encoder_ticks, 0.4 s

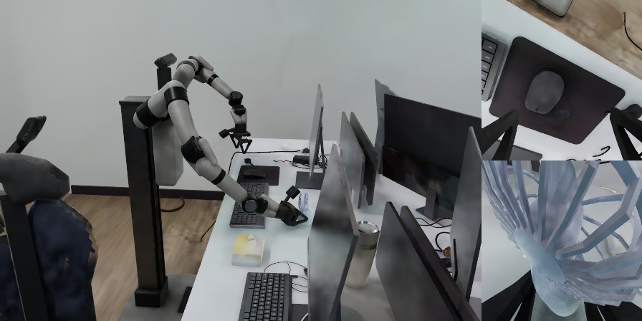R joints -37 38 -67 -57 61 -22 -12, 577 -215 30, 80 45 -39, 48 -87 -1, 42. L joints -60 90 -77 -128 -34 -25 -58, 279 257 148, 0 1 -100, -50 87 1, 89. Camera 496 -1749 822, -10 93 -34, 99 11 0
1621,2478,1290,1400,2742,1795,1910,42,1363,3074,1176,595,1661,1766,1387,89

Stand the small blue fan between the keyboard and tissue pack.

1585,2604,1213,1242,2784,1779,1980,32,1363,3074,1176,595,1661,1766,1387,90
